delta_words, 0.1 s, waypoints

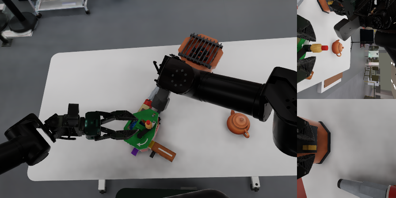R 76 776 454, 27 86 43, -86 1 51, 27. L -105 706 235, 97 25 7, 7 0 -100, 34. Camera 854, -8 90 42, 100 9 0

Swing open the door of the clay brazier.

R right 1 tipnear 1 cw 1 tipleft 1 close 27 L down 1 tipleft 1
